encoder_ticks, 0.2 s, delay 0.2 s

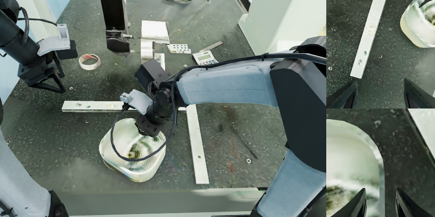R joints 41 101 62 -28 -8 -19, 280 44 44, 19 36 -91, 88 -48 0, 39. L joints 17 103 99 -87 22 89, 330 264 186, 9 -36 -93, -95 -30 2, 60. Camera -66 21 553, 63 -5 -77, -3 -100 4
2516,3199,2748,1732,1954,1837,39,2243,3221,3176,1061,2296,3064,60

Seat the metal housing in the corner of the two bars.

2516,3199,2748,1732,1955,1837,0,2243,3221,3176,1061,2296,3064,60
